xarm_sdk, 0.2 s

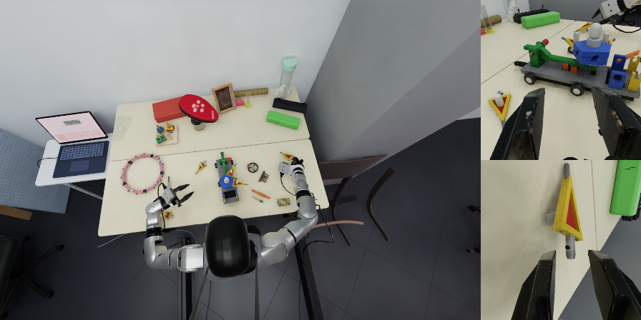R 401 -340 45, 80 -11 -59, 57 -17 80, 27. L 276 188 121, 49 -86 -14, -87 -49 0, 37. Camera 45 -41 994, 38 -2 -93, -9 -100 -2
right.set_servo_cartesian([400.8, -339.9, 44.5, 126.5, -4.2, 78.8])
right.set_gripper_position(276)
left.set_servo_cartesian([276.0, 187.5, 120.8, 179.6, -81.7, -60.0])
left.set_gripper_position(389)

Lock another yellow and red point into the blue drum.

right.set_servo_cartesian([405.5, -342.0, 39.7, 126.7, -3.8, 78.9])
right.set_gripper_position(278)
left.set_servo_cartesian([276.0, 187.5, 120.8, 179.7, -81.7, -60.3])
left.set_gripper_position(392)
